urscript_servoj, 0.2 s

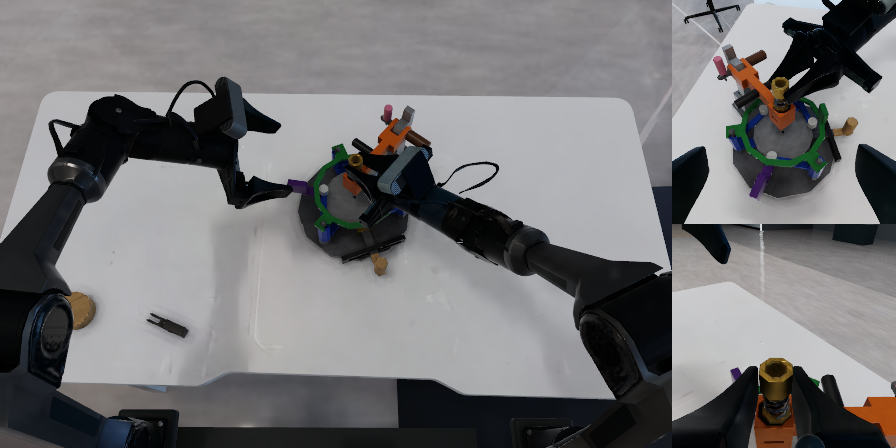R joints 26 106 -51 -39 -40 22, 395 -16 168, 60 75 -26, 78 -62 2, 21. L joints -5 100 -76 -60 65 98, 373 103 226, 18 -80 -57, -98 -22 0, 99. Camera 2 1 852, 40 2 -92, 2 -100 -1
servoj([0.4459, 1.8499, -0.8844, -0.6742, -0.7030, 0.3839]) # right
rq_move(202) # right
servoj([-0.0905, 1.7401, -1.3239, -1.0507, 1.1307, 1.7115]) # left
rq_move(2) # left

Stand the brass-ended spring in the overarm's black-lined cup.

servoj([0.4454, 1.8618, -0.8791, -0.6727, -0.7177, 0.3750]) # right
rq_move(255) # right
rq_move(0) # left
